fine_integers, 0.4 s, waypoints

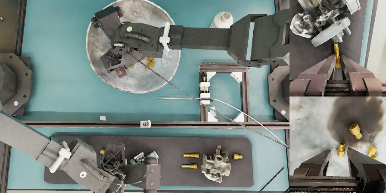R 81 64 19, -1 0 -100, 46 -89 0, 27. L -244 86 33, -1 -8 -100, -100 1 1, 7. Camera -164 11 793, 18 1 -98, 2 -100 0
8055,6400,1864,30480,7517,-156,2677,-24422,8551,3294,21640,-21883,734,741

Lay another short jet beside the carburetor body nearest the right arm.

8065,6207,1568,30412,7561,-250,2329,-24382,8692,3199,21664,-21925,731,0
